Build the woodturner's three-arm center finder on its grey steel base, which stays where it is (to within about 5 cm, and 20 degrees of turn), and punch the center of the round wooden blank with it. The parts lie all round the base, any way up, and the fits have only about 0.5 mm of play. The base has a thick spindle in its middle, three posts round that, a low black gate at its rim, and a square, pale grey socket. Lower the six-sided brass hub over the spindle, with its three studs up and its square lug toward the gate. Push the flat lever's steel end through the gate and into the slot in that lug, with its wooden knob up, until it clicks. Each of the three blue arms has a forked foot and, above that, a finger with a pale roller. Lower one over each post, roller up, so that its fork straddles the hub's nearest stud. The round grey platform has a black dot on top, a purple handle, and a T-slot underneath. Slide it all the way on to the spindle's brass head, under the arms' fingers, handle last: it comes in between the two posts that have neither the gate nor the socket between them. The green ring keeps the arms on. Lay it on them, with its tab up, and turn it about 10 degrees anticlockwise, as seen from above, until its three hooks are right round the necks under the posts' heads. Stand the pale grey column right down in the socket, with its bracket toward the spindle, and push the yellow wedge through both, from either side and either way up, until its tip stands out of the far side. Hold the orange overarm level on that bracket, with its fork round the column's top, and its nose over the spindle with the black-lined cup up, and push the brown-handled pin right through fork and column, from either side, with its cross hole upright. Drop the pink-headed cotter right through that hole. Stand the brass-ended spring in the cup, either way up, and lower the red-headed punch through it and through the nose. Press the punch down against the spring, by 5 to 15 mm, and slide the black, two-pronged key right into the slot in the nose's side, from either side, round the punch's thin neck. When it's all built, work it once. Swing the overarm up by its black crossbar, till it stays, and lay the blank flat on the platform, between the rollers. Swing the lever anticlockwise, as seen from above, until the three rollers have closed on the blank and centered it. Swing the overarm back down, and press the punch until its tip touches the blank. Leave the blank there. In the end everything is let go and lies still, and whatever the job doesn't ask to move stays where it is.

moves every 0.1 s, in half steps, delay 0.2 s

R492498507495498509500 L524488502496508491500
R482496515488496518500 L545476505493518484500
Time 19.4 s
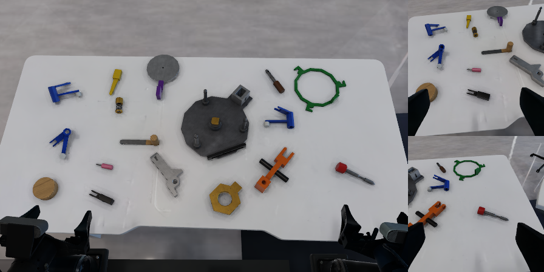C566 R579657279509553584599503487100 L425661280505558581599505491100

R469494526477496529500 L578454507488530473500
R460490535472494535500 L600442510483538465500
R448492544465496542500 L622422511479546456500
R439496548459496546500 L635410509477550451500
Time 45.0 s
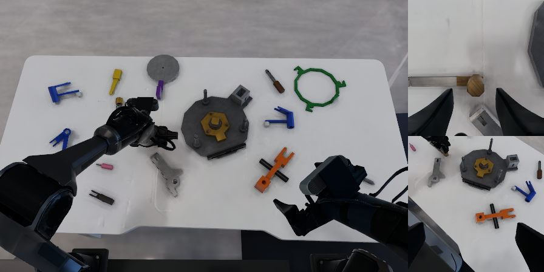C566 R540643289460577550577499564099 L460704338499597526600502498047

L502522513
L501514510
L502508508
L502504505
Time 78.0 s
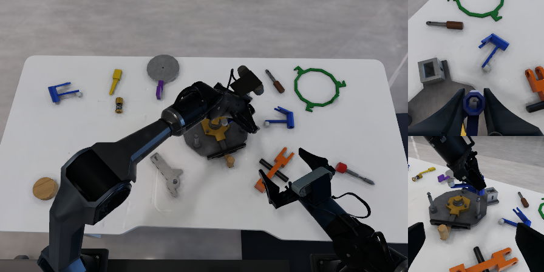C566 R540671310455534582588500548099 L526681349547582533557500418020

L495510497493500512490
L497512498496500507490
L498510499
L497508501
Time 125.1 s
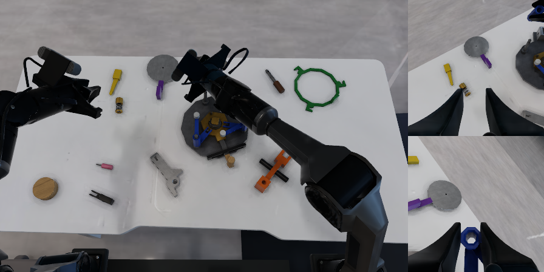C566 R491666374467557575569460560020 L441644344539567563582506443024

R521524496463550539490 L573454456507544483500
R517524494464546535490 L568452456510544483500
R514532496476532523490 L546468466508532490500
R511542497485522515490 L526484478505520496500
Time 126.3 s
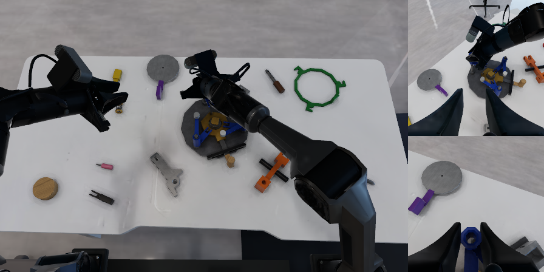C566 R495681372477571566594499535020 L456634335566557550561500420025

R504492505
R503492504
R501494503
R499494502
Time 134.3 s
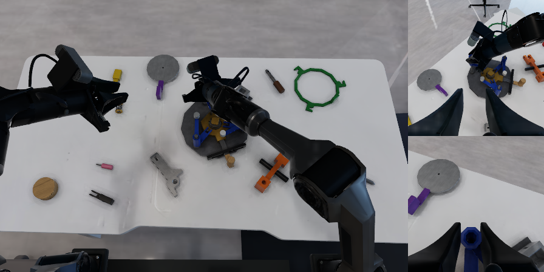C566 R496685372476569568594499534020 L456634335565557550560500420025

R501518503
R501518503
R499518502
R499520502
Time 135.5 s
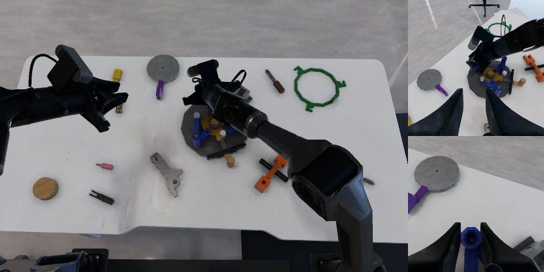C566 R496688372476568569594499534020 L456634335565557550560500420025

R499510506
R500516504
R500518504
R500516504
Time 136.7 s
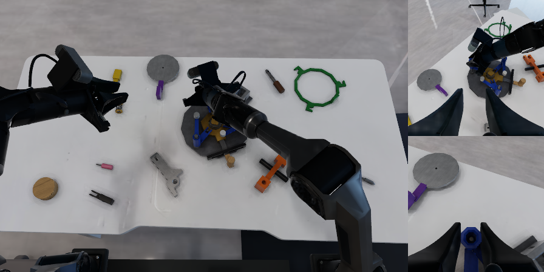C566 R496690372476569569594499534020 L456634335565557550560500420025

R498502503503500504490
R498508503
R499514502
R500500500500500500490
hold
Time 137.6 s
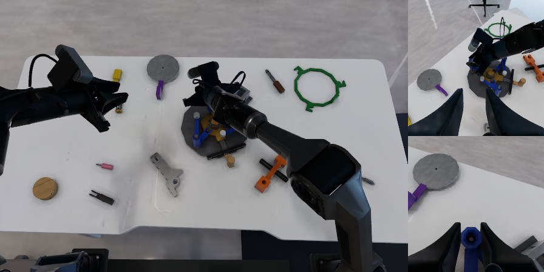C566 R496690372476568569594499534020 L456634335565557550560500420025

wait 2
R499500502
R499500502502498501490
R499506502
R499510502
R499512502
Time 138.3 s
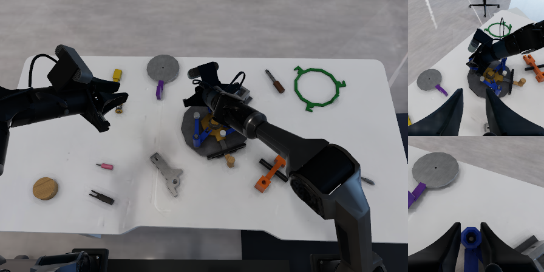C566 R496691372476569569594499534020 L456634335565557550560500420025

R499514502
R499516502
R500500500500500500490
hold
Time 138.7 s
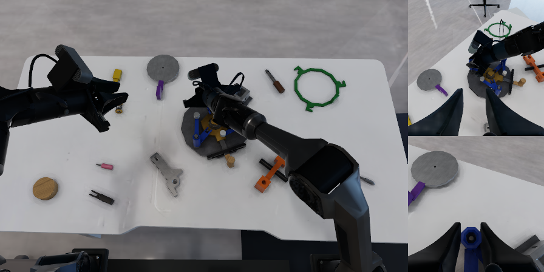C566 R496692372476568569594499533020 L456634335565557550560500420025

hold
hold
hold
R499502502
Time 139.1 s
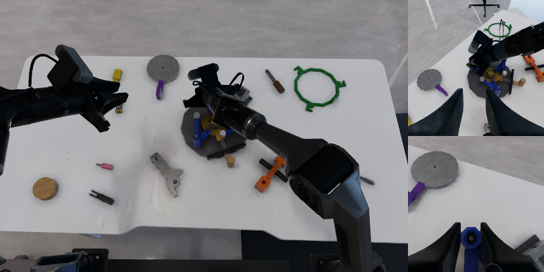C566 R496692372476568569594499533020 L456634335565557550560500420025

R499502502500498500490
R499508502
R499510502
R499512502
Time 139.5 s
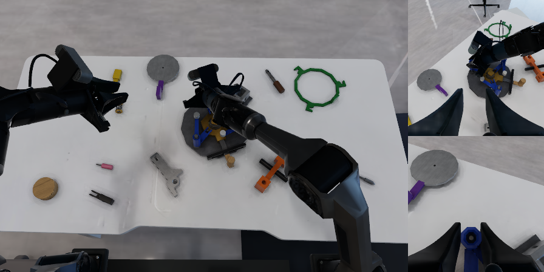C566 R496693372476569569594499534020 L456634335565557550560500420025

R499514502
R499514502
R499512502
R499508502
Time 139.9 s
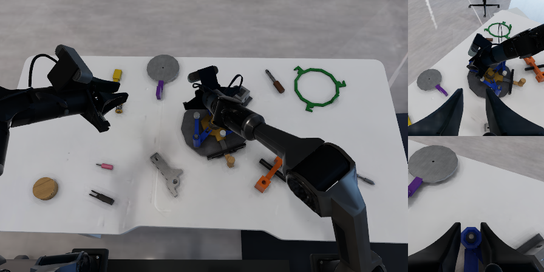C566 R496696373476569568594499534020 L456634335565557550560500420025

R499506502
R499504502
R499506502
R500500500500500500490
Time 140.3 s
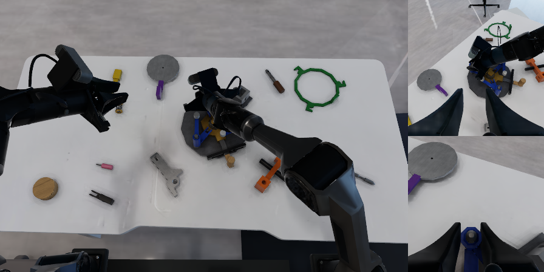C566 R496697373476569569594499534020 L456634335565557550560500420025

hold
hold
hold
R500498500500500500516 L499518513487496502513
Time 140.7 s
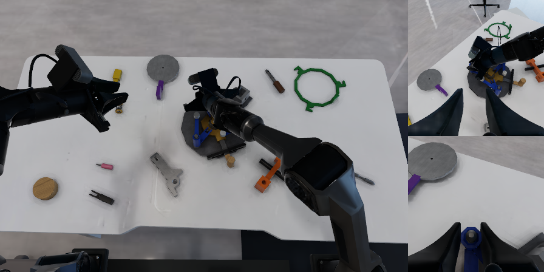C566 R496697373476569569594499534020 L456634335565557550560500420025

R499498502502500501516 L498536529476490503513
R499498502502500501512 L496562548459480507507
R500496500 L494582561449472510500
R502488492 L493604578442458518500
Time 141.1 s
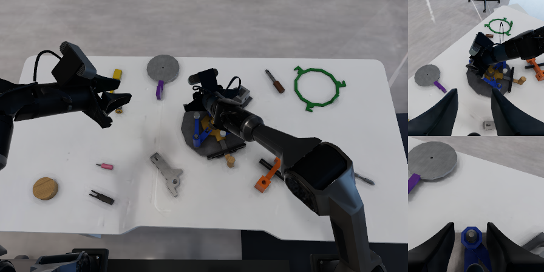C566 R496698373476569569594499533034 L456639338563564545563492423037

R504480484 L492620592441450524500
R510460466 L497632599447442530500
R512436454 L499634600454438534500
R526410457510488506500 L505628594467440534500
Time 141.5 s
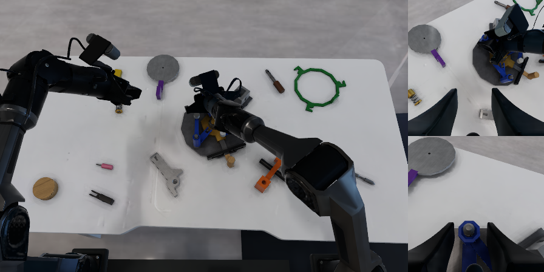C566 R498698370477570568594498533034 L456659352544584531580478445037

R538394464518476508500 L510622590479442534500
R549388474530458512500 L513606580490448531500
R559386485539448512500 L515594572499454527500
R561420465537442511500 L514576558504464521500
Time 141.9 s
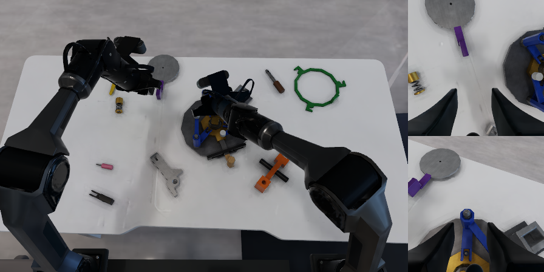C566 R503683364467564570590500543034 L458682366516596523596489476037

R557454443535438508500 L512564548507472516500
R550486418527442508500 L506546535507484508500
R544504403519446511500 L502536526507492504500
R534510398514452512500 L499516518506496501500
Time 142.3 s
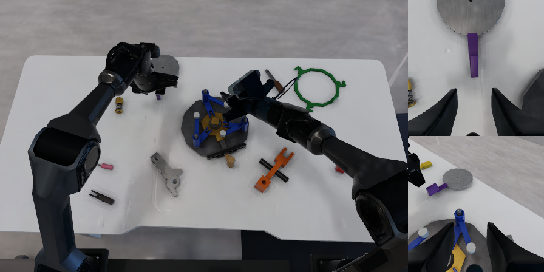C566 R515676357442549565573496568034 L461696372502597524600500493037

R526510395510458515500 L499502513504498500500
R518502405509466517500 L500496509
R514498416507472516500 L498494508
R508492431506478515500 L497494505
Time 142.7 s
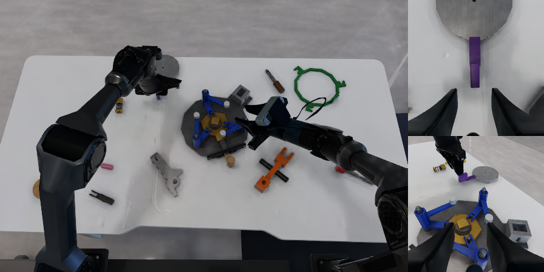C566 R521679341425542551555498583034 L461699374501597525600500494037

R507490442507482513500 L497494505
R503488463504490509500 L498494503
R500488479504494505500 L498494503
R498488492 L500496504
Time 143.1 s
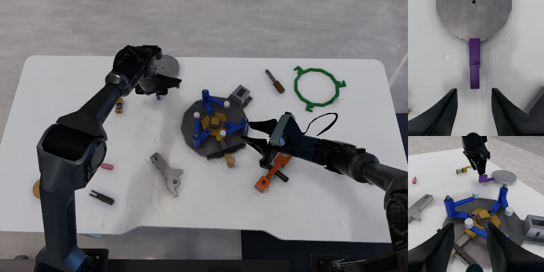C566 R523680332418536544547501588034 L461698374501597525600501494037

R498490495 L500496504
R498490495 L501496503
R498490495
R498494495
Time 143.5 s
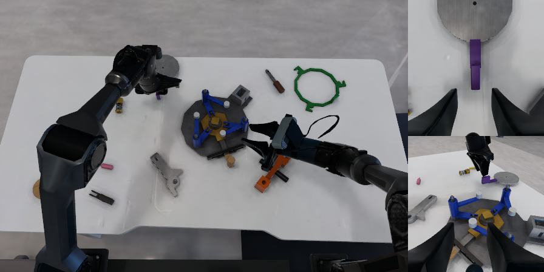C566 R522679331417536543547501588034 L461698374501597525600501494037

R499496497
hold
hold
hold
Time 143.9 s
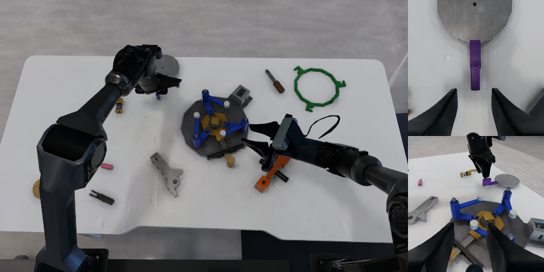C566 R522678331417535543546500589034 L461698374501597526600501494037

hold
L500514504
L500528509
L499544513
L499556513500500500500
L499558511
L497552510
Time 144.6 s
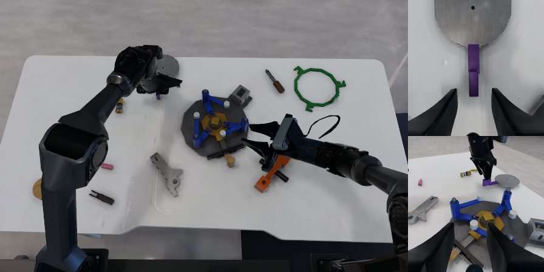C566 R522678331417535543546500589034 L461702376502596527600500494037

L495546504
L495542502
L496532500
L494526499
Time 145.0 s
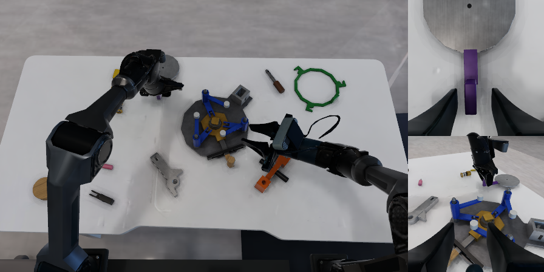C566 R522678331417535543546500589034 L462708378502596528600500493037

L494520499
L494516499
L495514497
L495514497
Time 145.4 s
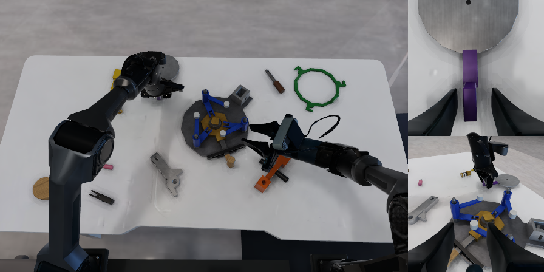C566 R522678331417535543546500589034 L462709378502596528600500493037

L495514497
L495512497
L497508498
L498504499
hold
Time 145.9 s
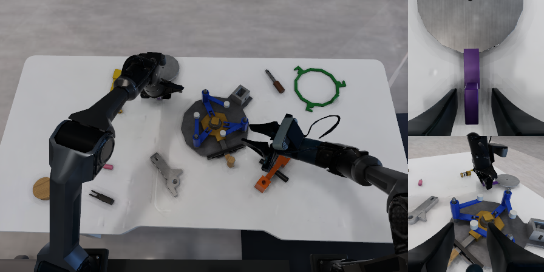C566 R522678331417535543546500589034 L462711378502596527600500493037

hold
hold
L500500500500500500463
L500500500500500500463
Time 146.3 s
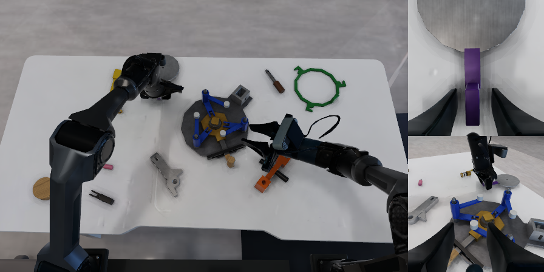C566 R522678331417535543546500589034 L461711378502596527600500494037

L500500500500500500478
L500500500500500500489
L500500500500500500489
L500500500500500500489
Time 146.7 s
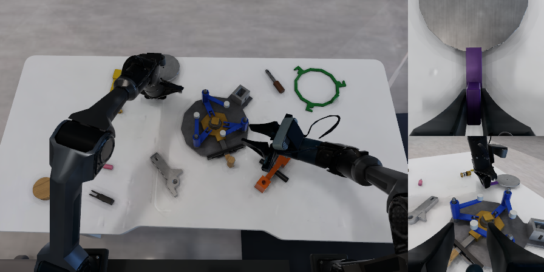C566 R522678331417535543546500589034 L461711378502596527600500494012

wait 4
L500478500
L500456500
L497430498499514502490
L494404499503528504490
L490394501506554506490
L487398499509572505490
L485416494508584507490
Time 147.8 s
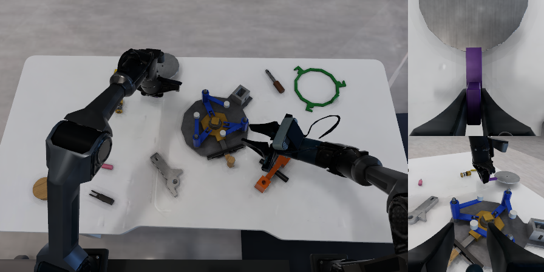C566 R522678331417535543546500589034 L459702377501597524598503481012

L485432490507588508490
L487456482505588507490
L487474474501588507490
L488494468497590505490
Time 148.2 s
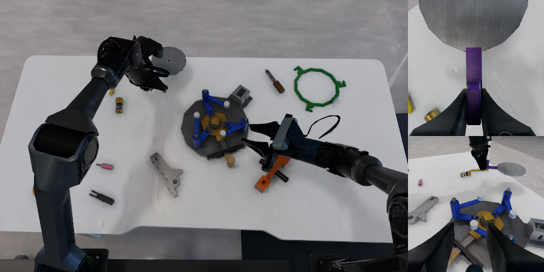C566 R522678331417535543546500589034 L456693376509597523578507438012

L486508463494590503490
L488518459494586499490
L491524458493582496490
L495526460494574494490
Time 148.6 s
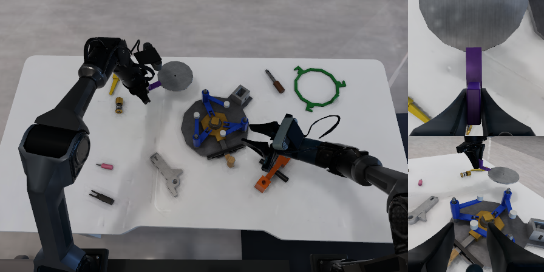C566 R522678331417535543546500589034 L453695371516598513539506408012

L498526462493566492490
L499524465494556490490
L501522466494548490490
L502518471494538490490
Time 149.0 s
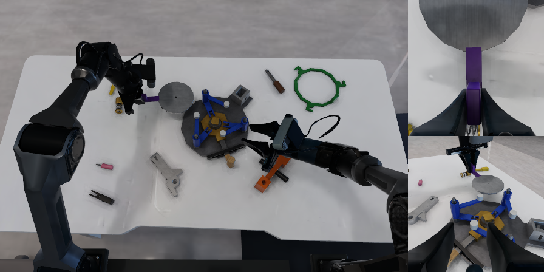C566 R522678331417535543546500589034 L451700366521598504502503400012

L505514475494532490490
L508506482495520493490
L508500486496510495490
L509496489496504495490
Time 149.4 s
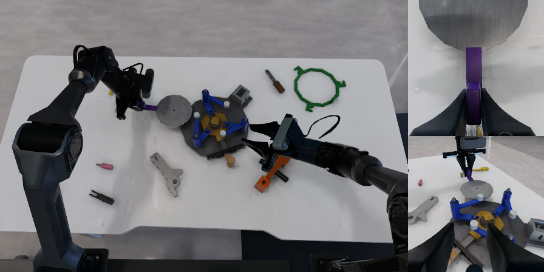C566 R522678331417535543546500589034 L450703363524597498484502401012

L509496489496502495490
L509496489496502495490
L509496489496500495490
L507496492
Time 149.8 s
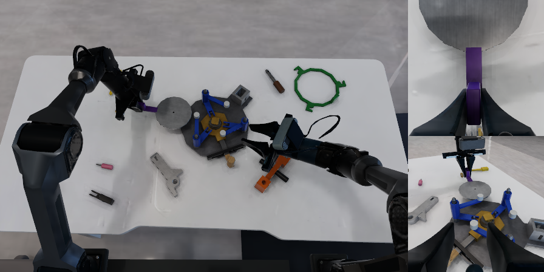C566 R522678331417535543546500589034 L450703362525597498483502401012

L505496496
L503496499
L502496501
hold
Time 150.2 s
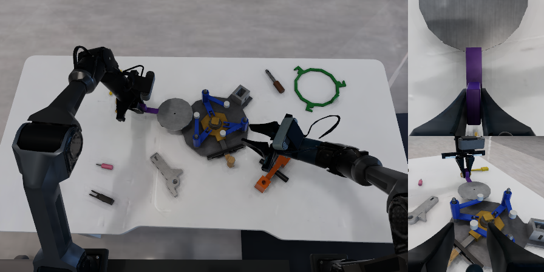C566 R522678331417535543546500589034 L451703361526596496483500401012

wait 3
L503496499
L504496500502502501490
L505496498503502502490
L505496498
L510498499
L514500499503500499490
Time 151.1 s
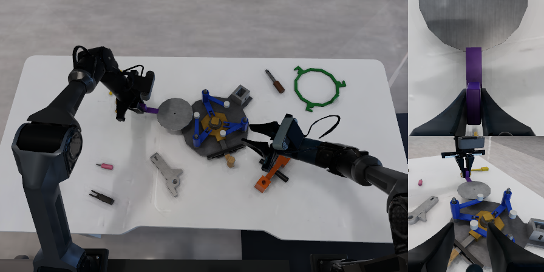C566 R522678330417535543546500589034 L451702361526596496483501401012

L516502500
L518502501
L521502500
L519502499
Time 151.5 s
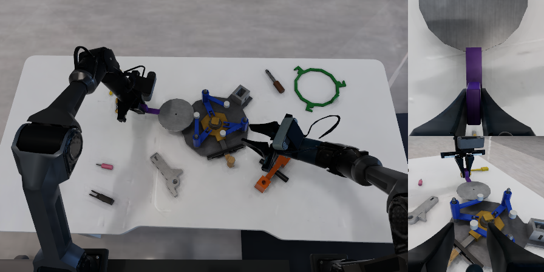C566 R522678330417535543546500589034 L452702360527596496482501402012

L519502499
L521502500
L518502501
L520502502501498498490
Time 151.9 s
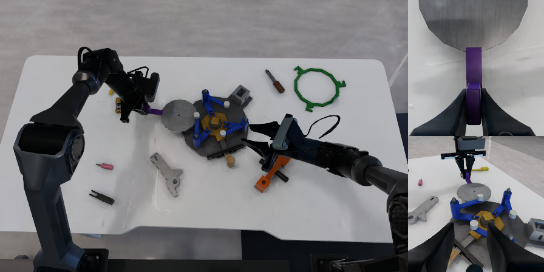C566 R522678330417535543546500589034 L454702360527596496482501402012

L521502500
L518502501
L520504502
L521506500502498497490
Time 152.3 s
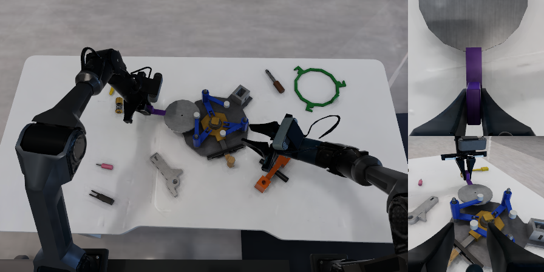C566 R522678330417535543546500589034 L457702359527596496482501402012

L521504500
L522504501
L522504501502500497490
L523502499
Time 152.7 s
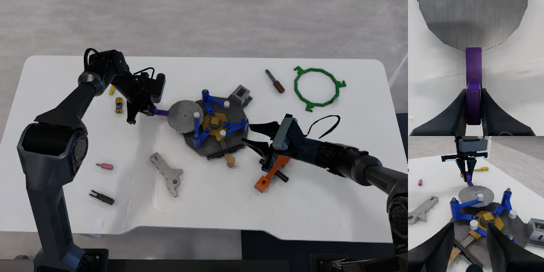C566 R522678330417535543546500589034 L459703359528596496482501402012

L518504501
L511504501
L508504502
L506504501
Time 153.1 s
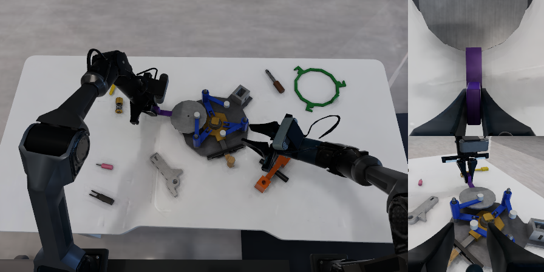C566 R522678330417535543546500589034 L461703359530595496482501402012

L506504501
L506504501
L505502503
L503502502
hold
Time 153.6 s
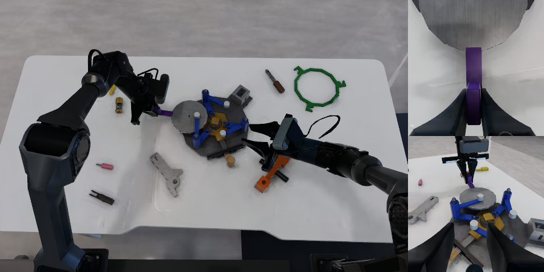C566 R522678330417535543546500589034 L462703359530595497482502402012

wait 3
L503500499
L506500497498500499490
L508500498
L507498499
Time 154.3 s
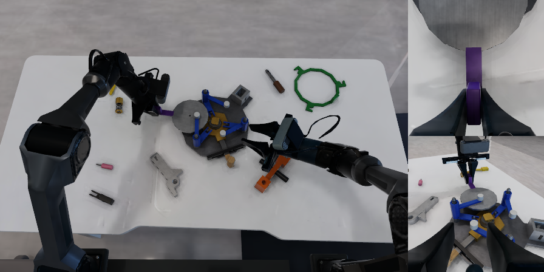C566 R522678330417535543546500589034 L462703359530595497483502402012

L507498499
L507496499
L507496499
L509496500
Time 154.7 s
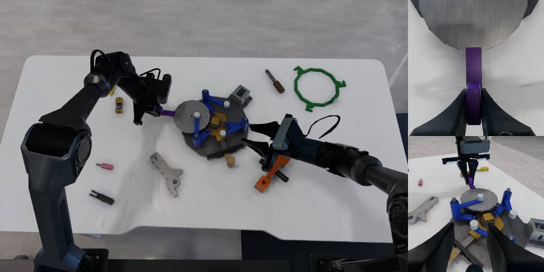C566 R522678330417535543546500589034 L463703359530595497483502401012

L512496500
L512496500
L512496500501500503490
L510496499
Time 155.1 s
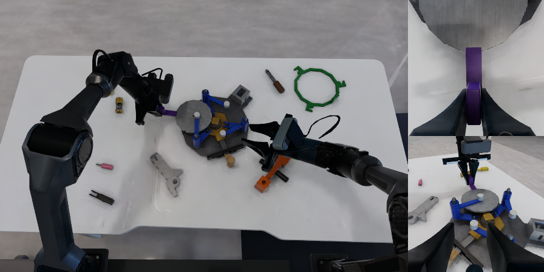C566 R522678330417535543546500589034 L465702359530595497483502401012

L510496499
L509494500
L508494502502502505490
L508492502502502505490
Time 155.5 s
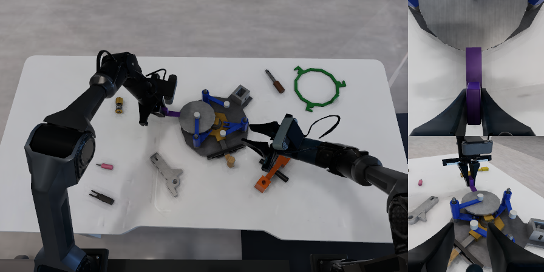C566 R522678330417535543546500589034 L467702358530595496483501401012

L508492502503500506490
L507494499502500505490
L503494499
L499494502
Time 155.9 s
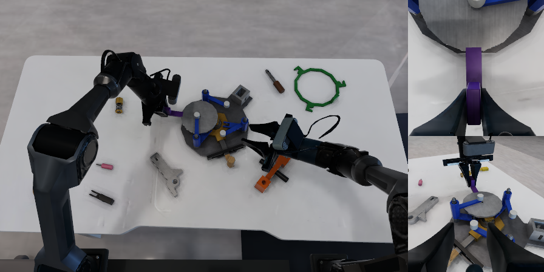C566 R522678330417535543546500589034 L469702358528596497483502401012

L496494503
L495494504
L495494504
L498494503
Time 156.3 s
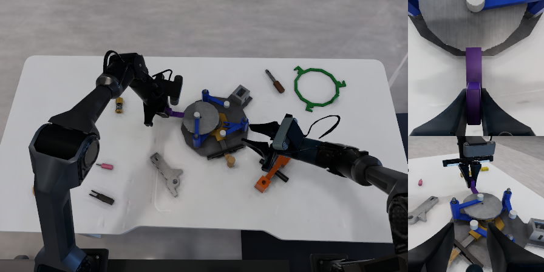C566 R522678330417535543546500589034 L469702357527596497484501401012

L497496501
hold
hold
hold
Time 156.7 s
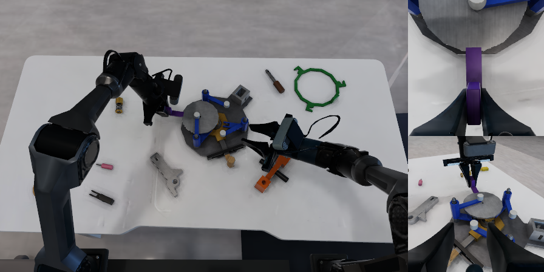C566 R522678330417535543546500589034 L469702358526596497483502401012

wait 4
L503502499
L505504498499500502490
L508504498
L511502497
L514504496
L513504498
